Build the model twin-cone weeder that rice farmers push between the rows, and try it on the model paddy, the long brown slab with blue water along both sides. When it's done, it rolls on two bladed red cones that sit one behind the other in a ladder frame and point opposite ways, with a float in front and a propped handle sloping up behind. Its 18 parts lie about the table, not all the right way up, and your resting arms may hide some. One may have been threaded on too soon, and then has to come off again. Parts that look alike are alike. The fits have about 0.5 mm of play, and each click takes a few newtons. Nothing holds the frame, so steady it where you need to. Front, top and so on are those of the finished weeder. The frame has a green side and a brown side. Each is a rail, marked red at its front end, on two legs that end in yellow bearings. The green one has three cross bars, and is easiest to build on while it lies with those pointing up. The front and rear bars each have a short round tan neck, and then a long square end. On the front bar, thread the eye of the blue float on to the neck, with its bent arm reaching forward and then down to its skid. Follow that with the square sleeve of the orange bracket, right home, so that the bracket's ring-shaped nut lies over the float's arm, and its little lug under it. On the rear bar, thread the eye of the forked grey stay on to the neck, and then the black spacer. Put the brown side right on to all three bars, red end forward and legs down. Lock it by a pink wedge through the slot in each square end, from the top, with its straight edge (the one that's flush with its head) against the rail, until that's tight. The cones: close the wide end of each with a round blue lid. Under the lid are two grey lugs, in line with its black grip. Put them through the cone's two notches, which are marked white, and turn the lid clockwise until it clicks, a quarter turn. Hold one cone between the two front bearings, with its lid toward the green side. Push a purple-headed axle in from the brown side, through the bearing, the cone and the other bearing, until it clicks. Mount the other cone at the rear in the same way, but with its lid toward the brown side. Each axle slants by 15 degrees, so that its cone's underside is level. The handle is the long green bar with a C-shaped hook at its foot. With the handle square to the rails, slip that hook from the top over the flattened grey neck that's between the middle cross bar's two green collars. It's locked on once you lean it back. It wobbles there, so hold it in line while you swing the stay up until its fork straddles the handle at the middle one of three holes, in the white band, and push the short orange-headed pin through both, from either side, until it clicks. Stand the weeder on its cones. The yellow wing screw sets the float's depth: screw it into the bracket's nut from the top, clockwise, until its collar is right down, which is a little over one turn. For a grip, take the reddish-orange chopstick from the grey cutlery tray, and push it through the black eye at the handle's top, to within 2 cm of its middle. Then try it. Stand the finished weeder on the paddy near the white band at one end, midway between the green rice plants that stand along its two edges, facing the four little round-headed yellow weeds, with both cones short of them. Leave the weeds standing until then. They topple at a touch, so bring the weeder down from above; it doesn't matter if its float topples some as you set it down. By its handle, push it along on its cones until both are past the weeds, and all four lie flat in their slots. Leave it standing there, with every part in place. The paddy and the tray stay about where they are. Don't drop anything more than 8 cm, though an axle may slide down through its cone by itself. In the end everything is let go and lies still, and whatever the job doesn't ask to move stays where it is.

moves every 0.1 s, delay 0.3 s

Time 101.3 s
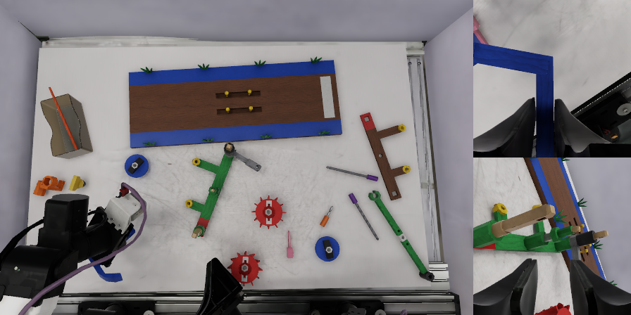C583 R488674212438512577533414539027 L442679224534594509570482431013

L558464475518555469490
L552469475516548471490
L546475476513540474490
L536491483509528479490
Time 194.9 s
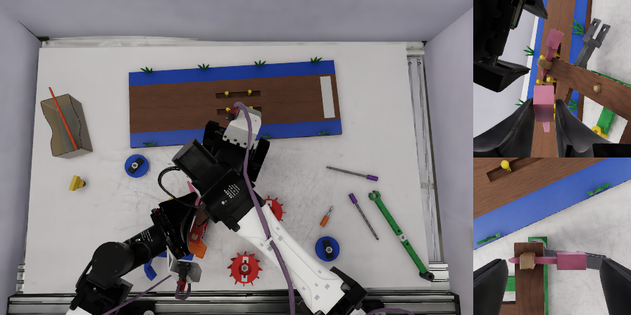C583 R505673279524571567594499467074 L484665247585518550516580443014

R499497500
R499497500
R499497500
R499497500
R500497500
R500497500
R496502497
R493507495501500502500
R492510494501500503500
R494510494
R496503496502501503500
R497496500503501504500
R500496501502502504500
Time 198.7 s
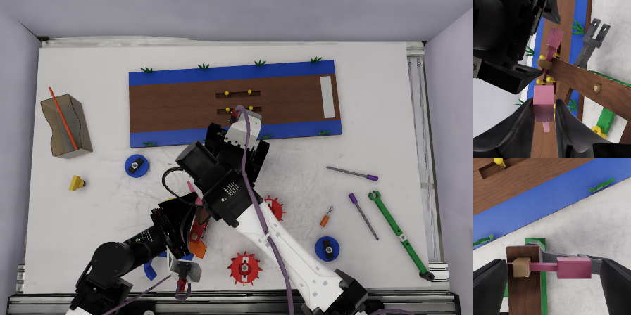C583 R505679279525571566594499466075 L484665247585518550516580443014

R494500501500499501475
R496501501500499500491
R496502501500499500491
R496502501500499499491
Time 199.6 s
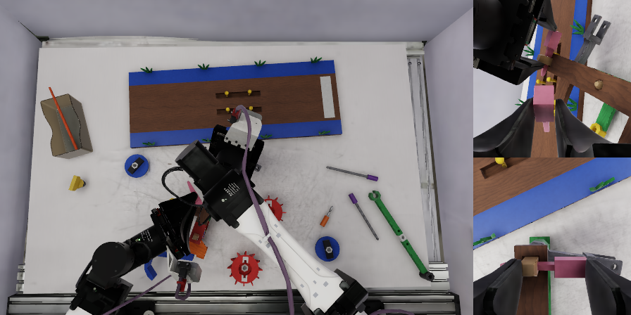C583 R505678278524571566594500466051 L484665247585518550516580443014

R498505502
R499506502
R499505502
R499505502
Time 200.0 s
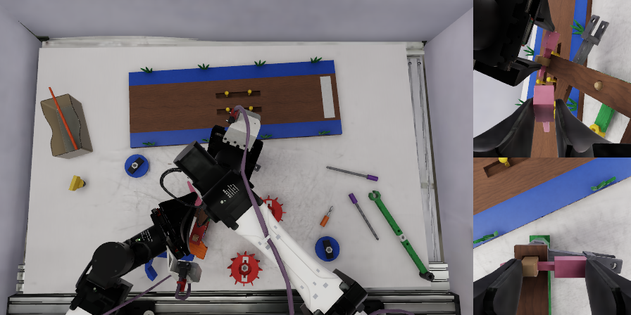C583 R504677278524571566594500467051 L484665247585518550516580443014

R500504502
R500502501
hold
hold
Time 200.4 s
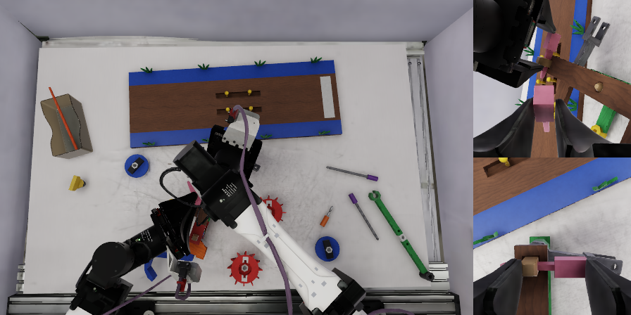C583 R504679279524571566594499467051 L484665247585518550516580443014

hold
R501500500500500500520
R501500500500500500520
R501500500500500500517
R502500499
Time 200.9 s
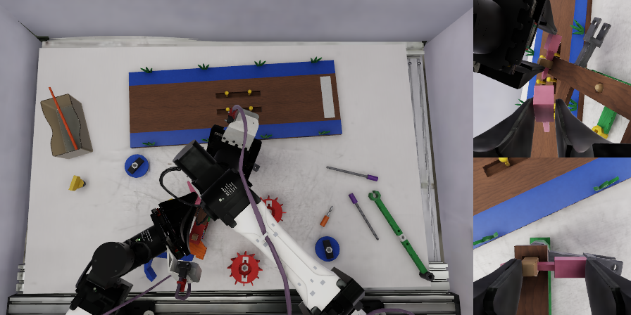C583 R504679279524571566594499467052 L484665247585518550516580443014

R502501498
R502501498
R502501498
R502501498 L514513500492498512490
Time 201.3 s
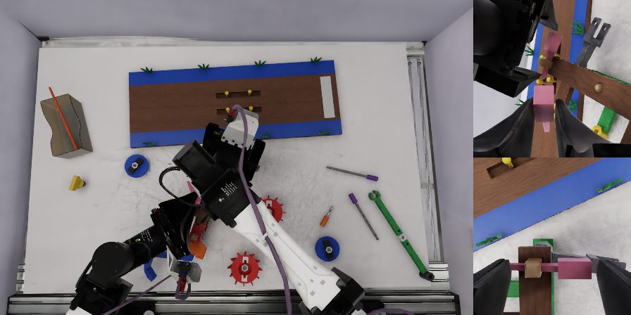C583 R503678279523571567594500467069 L484665247585518550516580443014

R502501498 L528527500484496525490
R505485488497500497500 L543526492483498534490
R507469477495500495500 L546523486485500539490
R517457476491494496500 L531524475488500541490
R525455478487488498500 L519524468490501542490
R549465477480482497500 L505528462486500543490
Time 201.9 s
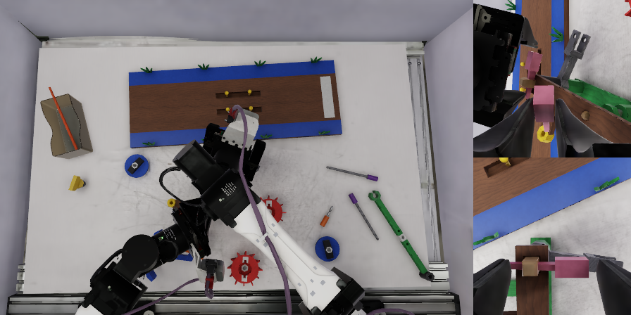C583 R504676277525572565594497467069 L499667245581540544499575434014

R566460475477477498500 L497530458481499543490
R578448472480475502500 L486534459475495544490
R580444465482473505500 L477537458470491545490
R571451455484469506500 L466534459469487545490
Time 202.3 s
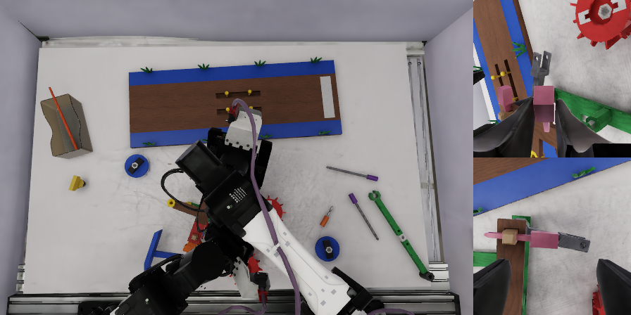C583 R510669273522578558597490477069 L509669237567565536475565428014

R563459450485466507500 L459528457470485545490
R558468448489466506500 L461519462476487539490
R556470450494468505500 L467510467481490533490
R546466479507474499500 L468506477487492525490
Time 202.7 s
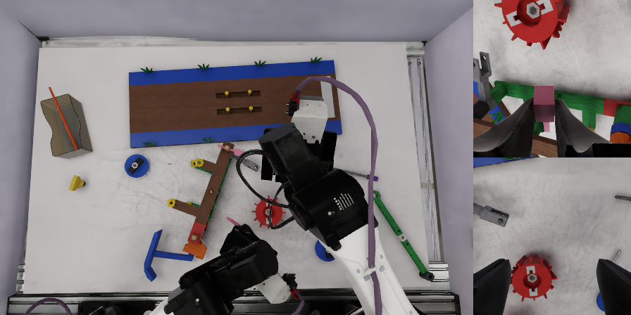C583 R536654267510587548599490497069 L510676228538591518462534414014

R536458509519478494500 L467505486490493520490
R527450543530486485500 L466506492493495515490
R524444565537493479500 L469505497495497511490
R525431572542500476500 L476505498497498508490
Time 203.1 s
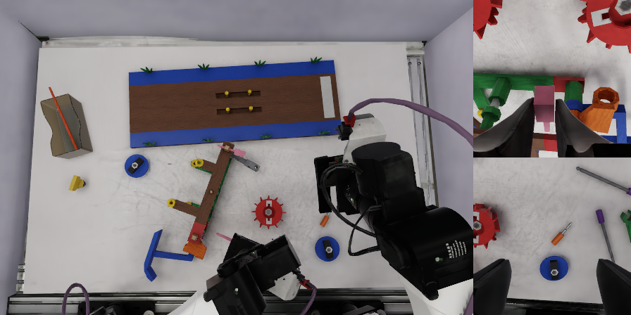C583 R556645257500589545598491519069 L505680221513599504465509407014

R526421573543505476500 L478504498497499507490
R517423558539507481500 L483501497498500506490
R505427543535507485500 L487497497498500504490
R480438517528501493500 L487497497498500504490
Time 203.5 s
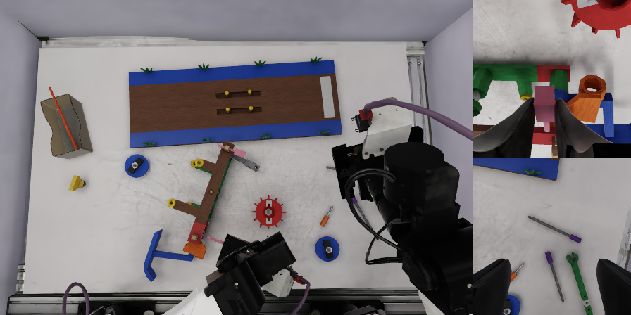C583 R565629272512569572592465519069 L500683220506600501467503406014

R460444499524496500500 L487497497498500504490
R443450479521491507500 L487497497498500504490
R437450464519488512500 L489497497499500503490
R440446449519487517500 L493497497
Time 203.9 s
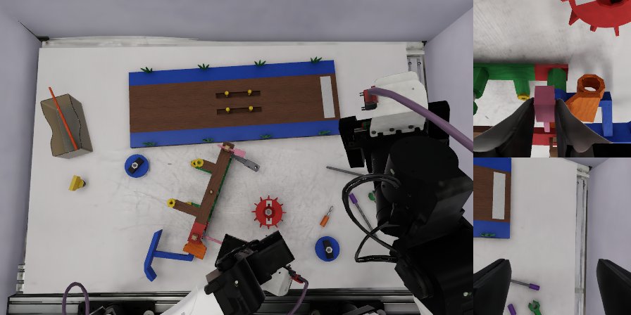C583 R561615280520547586587451507069 L500683220506600500468502405014

R445446441518487520500 L496497498
R451451436516487521500
R454458435513486522500
R459464433510485523500 L502501501
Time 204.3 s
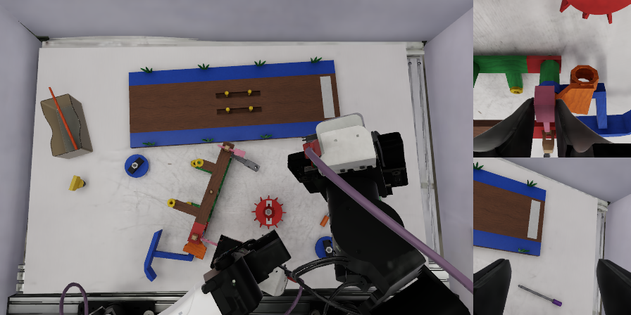C583 R539605266501537593588456517069 L497682219503600499468500405014

R464465431509484525500 L502501501
R473466427507483525500 L502501501
R480465424506482526500 L502501501
R485472429505483521500 L502501500
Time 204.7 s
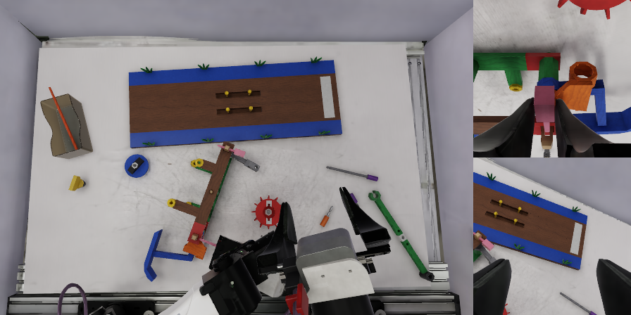C583 R525596244477528593590469531069 L497682219503600499468500405014

R485483435503483516500
R475506448506486497500 L502501500
R464525458511489481500
R456540460517491468500
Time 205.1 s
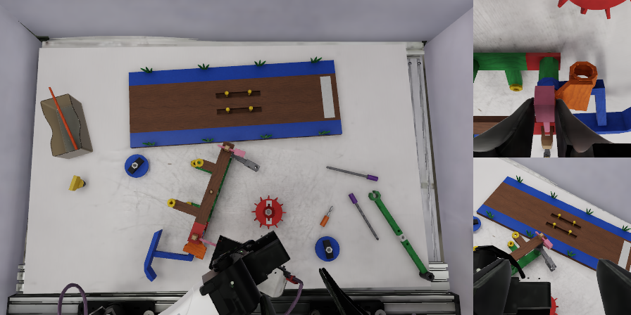C583 R519589219452518586584482551069 L497682219503600499468500405014

R455547459523491462500
R459548452527490462500
R464546447529488465500
R465546453524490476500
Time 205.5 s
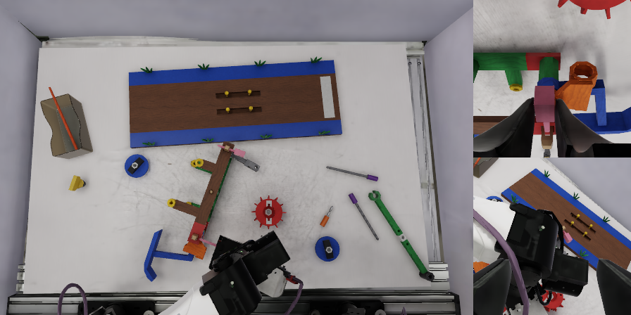C583 R507600203443521579567456560069 L497682219503600499468500405014

R464547462519493486500
R464556481510497496500
R464561493504499504500
R471567504500500508500
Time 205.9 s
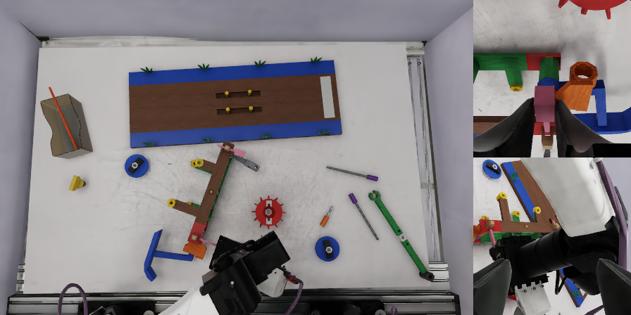C583 R496618185437521575535422552069 L497682219503600499468500405014

R477569510498500510500
R487566516498500509500
R493561516498499508500
R498548513498499506500
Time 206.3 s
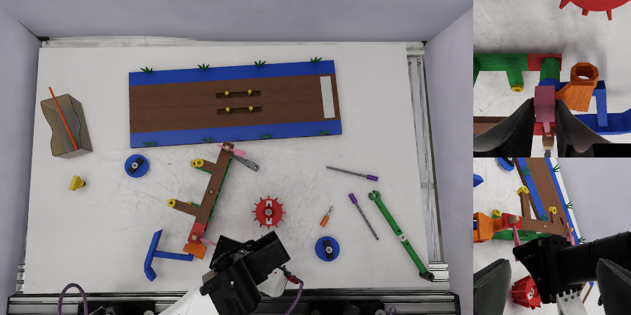C583 R490643185438519576530416546069 L497682219503600500468501405014

R501538512498499504500
R498520507497499505500
R495510504497498505500
R493502501497498505500
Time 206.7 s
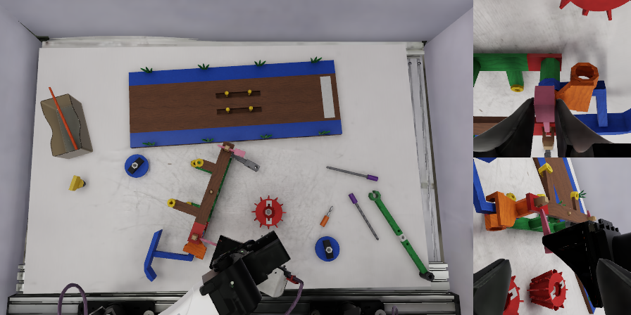C583 R492662190440519578530415544069 L497682219503600500468501405014

R493501500498498504500
R494502501498498502500
R495502501
R496503501
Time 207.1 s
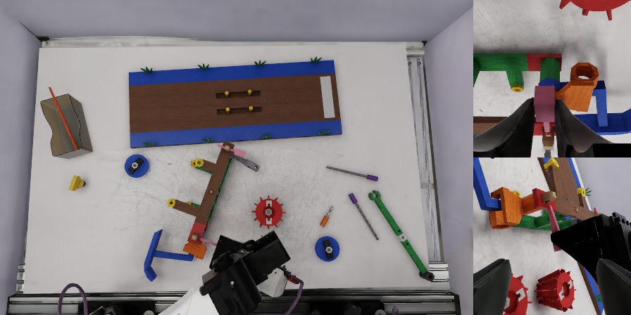C583 R492664191439518577532416545069 L497682219503600500468501405014

R497502500
R498502499
hold
hold
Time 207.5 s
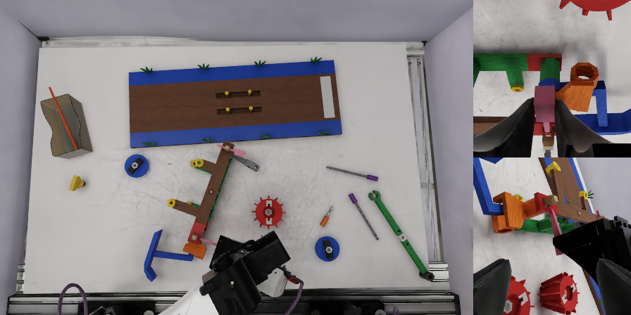C583 R491664191438518576533418546069 L497682219503600500468501405014

hold
hold
hold
L498502501
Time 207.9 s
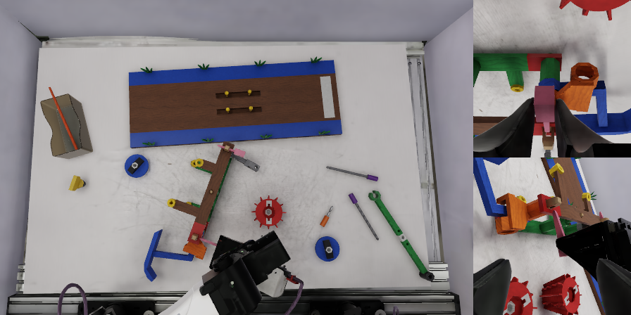C583 R491664191437519576532418547069 L497682219503600500468501405014

L497504501
L497504501
L497503500
hold
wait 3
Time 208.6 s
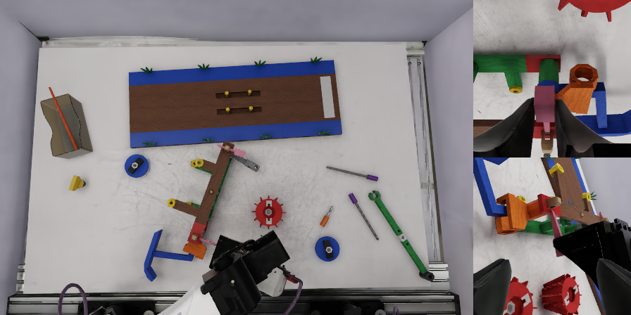C583 R491664191437519576532418547069 L497683219503600499468500405014

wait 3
L496499502
L494499503
L492499504
L490499504
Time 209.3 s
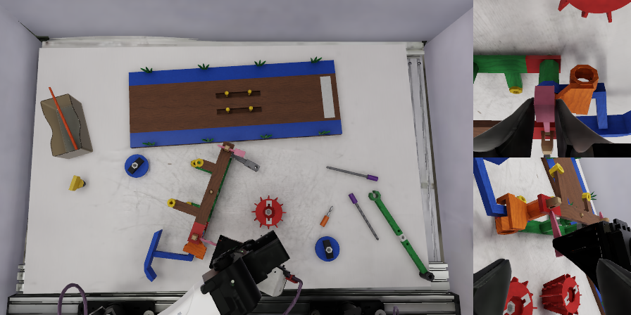C583 R491664191437519576532418547069 L497683219503600499467500405014

L491500503
L494500502
L497500501
hold
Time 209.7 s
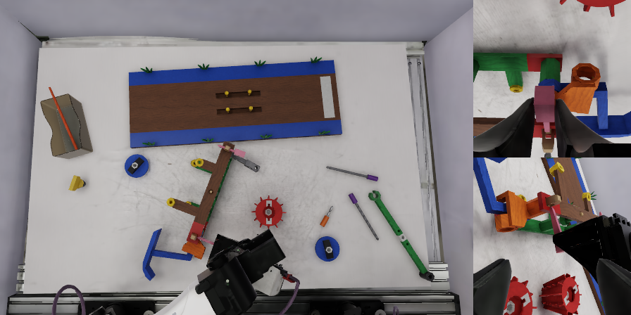C583 R491665191438519576532417547069 L495683220503600500468501405014

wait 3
L496500502
L493500503500501501490
L492500503
L491501504
L491500504
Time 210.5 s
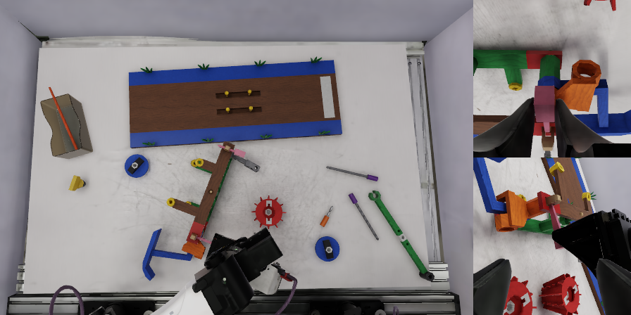C583 R491665191438519576532417547069 L494683220503600499467501405014

L492500504
L492500504
L493500503
L493500503
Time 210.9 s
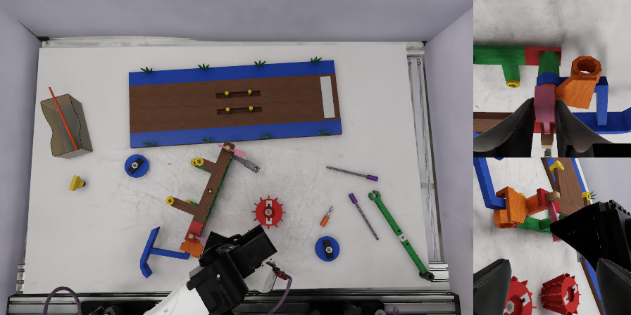C583 R491665191438519576532417546069 L491683221502600499467500406014

L496500502
L498500502
L499500502
L499500502
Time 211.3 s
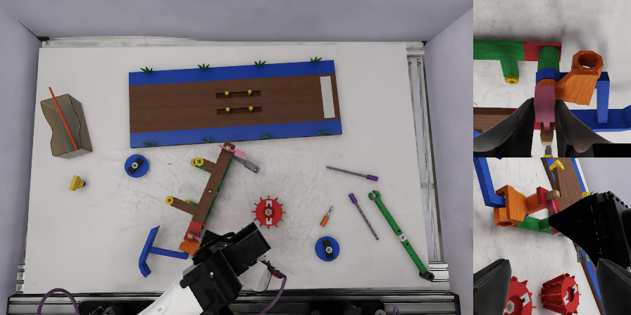C583 R491665191438519576532417546069 L489683222502600499466500406014

hold
hold
hold
hold
hold
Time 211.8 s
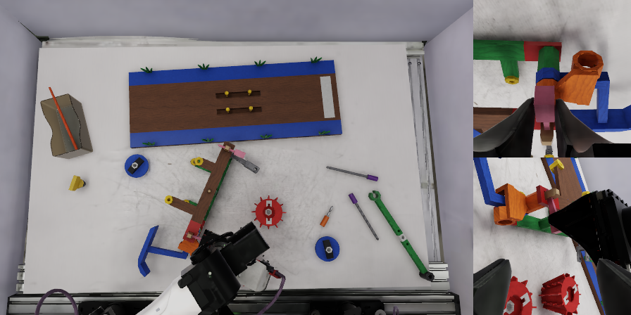C583 R491665191438519576532417546069 L489683222503600499466500406014

L498500501500501500490
L495501502500504500490
L493501502500504500490
L491501502500505501490
L494501500500504501490
L496501499500503501490
L498501499
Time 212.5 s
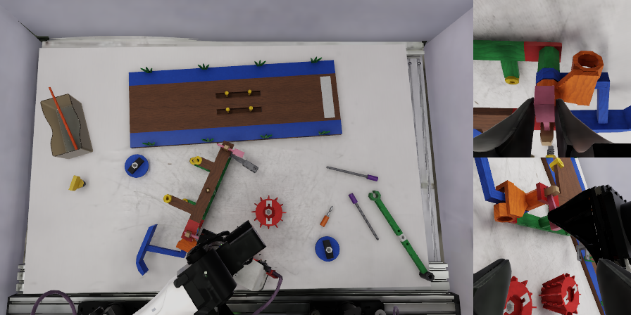C583 R491665191438519576532417546069 L487683222503600499465501406014

L498501499
L498501499
L499501499
L499501499
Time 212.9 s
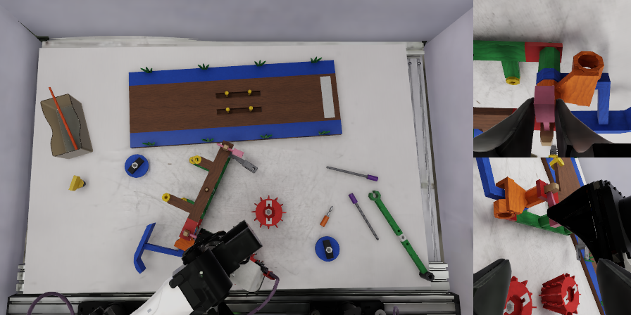C583 R491665191438519576532417546069 L486683223504600500463501407014

L499501499
L499501499
L496501500500502501490
L494501502500503501490
L494501502500503500490
L500500500500500500490
L500500500500500500490
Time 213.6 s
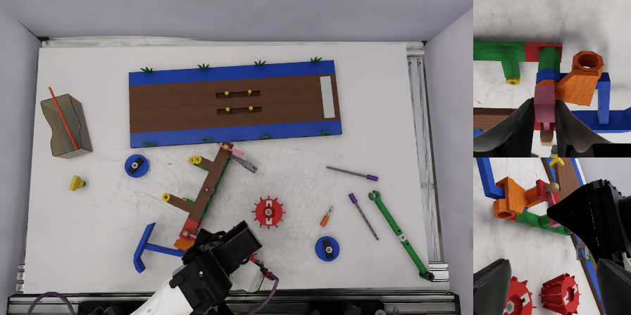C583 R491665191438519576532417546069 L486683222503600500462501408014

hold
hold
L501500500500499500514
L501500500500499500514
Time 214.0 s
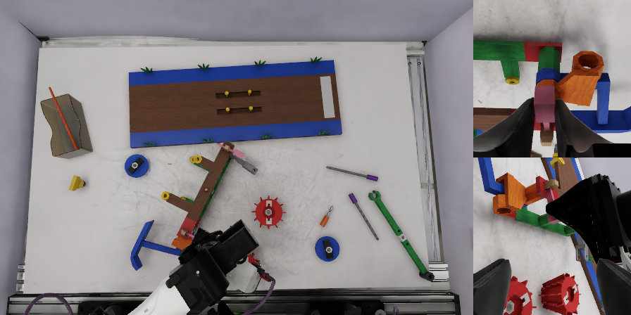C583 R491665191438519576532417546069 L485683223503600499460501408014

L501500500500499500513
L502500499
L502500498
L502500498
L503500498
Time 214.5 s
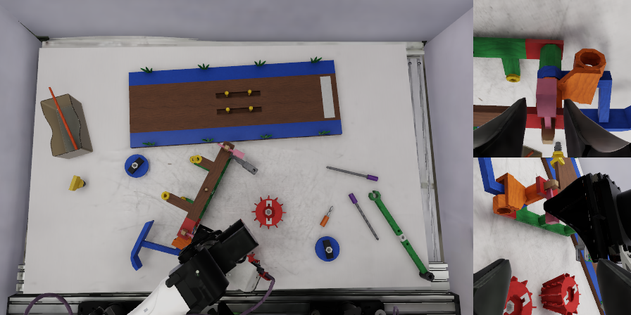C583 R491665191438519576532417546069 L484683223502600500460501408027

L502500498
L502500499
L493488499499500501500
L484476500498500502500
L482471501498490501506
L482467504499480500506
L485473502499462499517
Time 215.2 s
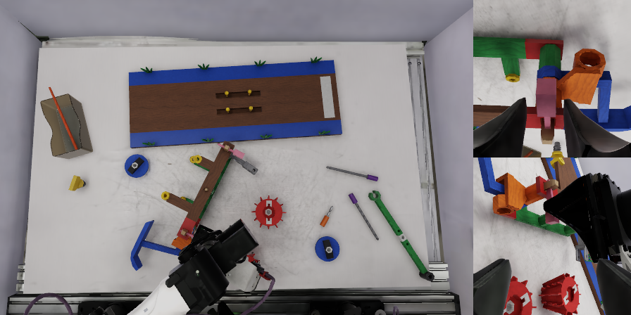C583 R491665191438519576532417546069 L484682223501600500461500408027

L488479498499447499513
L491487496499436500521
L494493495498429500512
L498497497498429501521
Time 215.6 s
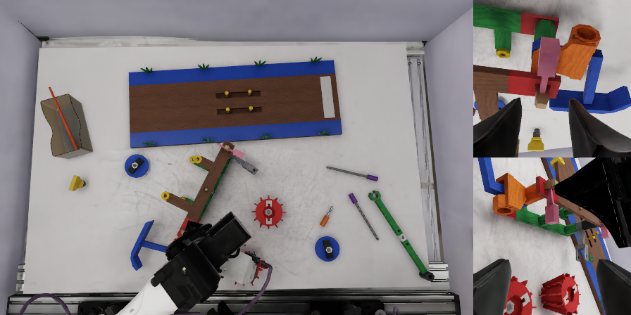C583 R491664191438519576532417546069 L480675225502600500486500401044

L501500500498429501513
L505499503499434501520
L507499504500438501512
L506498505500452501514
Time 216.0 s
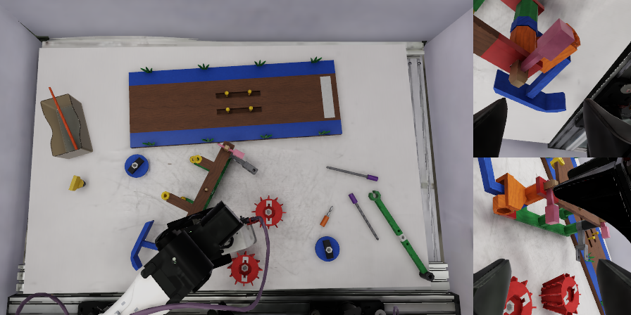C583 R491664191438519576532417546069 L478674223501600498549498413067

L505498506501464501507
L503497506501478501505
L502496505502487500500
L501496505502493500500
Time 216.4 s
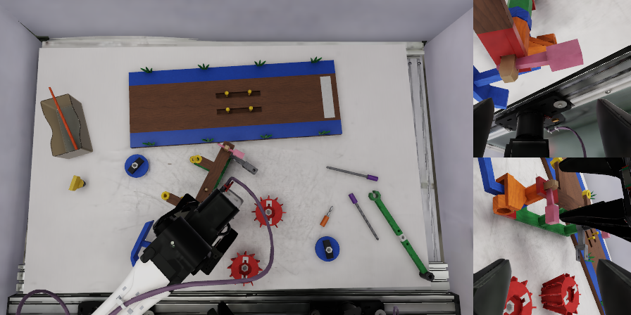C583 R491664191438519576532417546069 L480675224501600497585498447082

L500496505502496500500
L499496505
L499496505
L499496505
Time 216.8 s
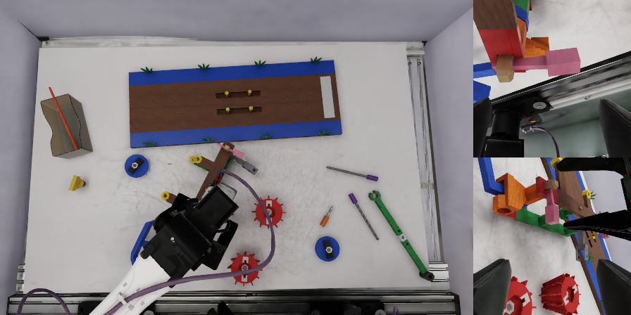C583 R491664191438519576532417546069 L480676224501600497590498456083

L499497504
L499499502
hold
hold
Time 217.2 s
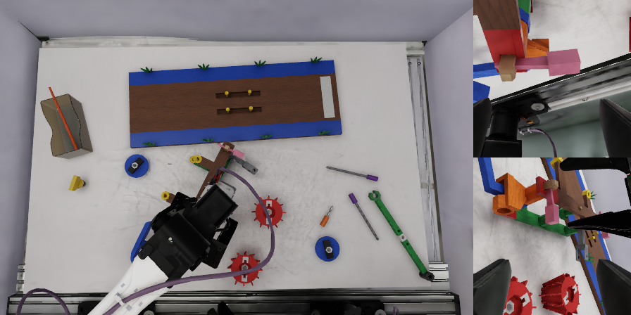C583 R491664191438519576532417546069 L481675226502600498590498457083

hold
hold
hold
L501505501
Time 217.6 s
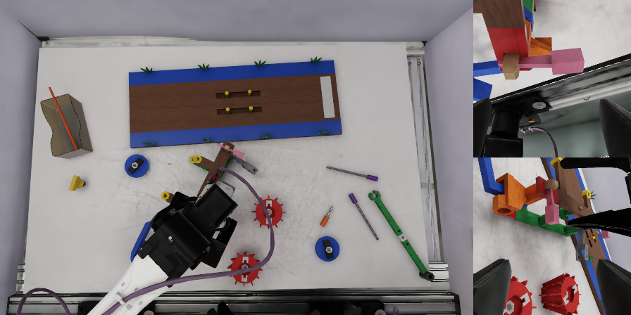C583 R491664191438519576532417546069 L480675226500600498590499457083

L502509502501501499500
L502512503
L503515503
L502514502
L501514501
L499515499
L498516498499500501500
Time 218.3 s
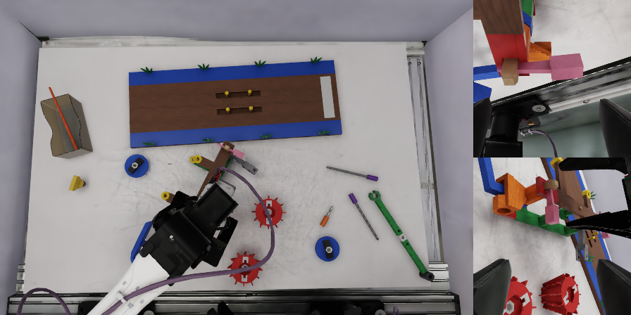C583 R491664191438519576532417546069 L481676226501600499590499457083

L498514498
L499510499
L499508500
L499507499
